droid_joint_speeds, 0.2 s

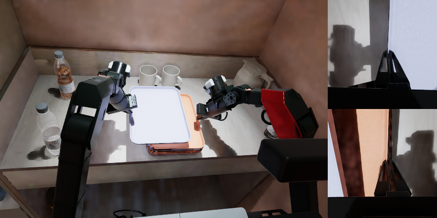R joints 23 133 -94 28 6 29, 438 -117 90, 37 26 -89, -1 -96 -28, 2. L joints -17 123 -92 34 -12 -22, 436 173 122, 37 -28 -89, 2 -95 31, 1. Camera -123 189 719, 68 -18 -71, -11 -98 14

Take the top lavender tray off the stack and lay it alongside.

[0.00, 0.00, 0.00, 0.00, 0.00, 0.00, 1.00, 0.30, 0.04, -0.05, 0.07, -0.14, 0.31, 1.00]
